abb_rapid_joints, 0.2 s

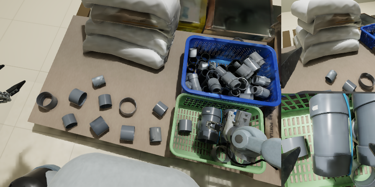R joints -93 -38 17 133 136 2 28, 336 -341 184, 35 -3 -93, -10 -99 0, 101. L joints 135 -55 -124 -120 -71 28 54, 297 447 524, 88 -39 -27, -40 -92 1, 101. Camera 107 -6 1026, 36 7 -93, 18 -98 0
T_ROB_R: MoveAbsJ [-92.6,-37.5,17.3,132.5,135.8,1.7,27.6], vmax, fine, tool0;
T_ROB_R: g_MoveTo 101.4;
T_ROB_L: MoveAbsJ [134.9,-55.4,-123.6,-120.3,-70.8,28.2,54.4], vmax, fine, tool0;
T_ROB_L: g_MoveTo 101.4;

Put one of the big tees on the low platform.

T_ROB_R: MoveAbsJ [-101.2,-35.7,22.1,129.7,134.7,3.5,28.8], vmax, fine, tool0;
